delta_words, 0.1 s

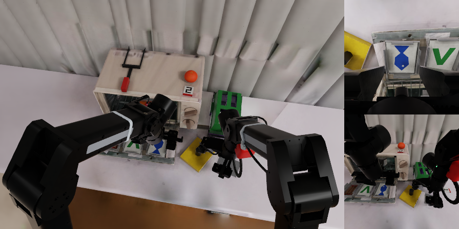R 184 772 289, 0 100 -1, -44 -1 -90, 71. L -51 692 331, 6 97 25, -98 1 20, 62. Camera 793, 0 84 53, 100 0 0

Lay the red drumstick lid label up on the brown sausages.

R down 6 away 1 tipaway 0 open 1 L left 1 up 10 near 1 tipaway 0 open 1
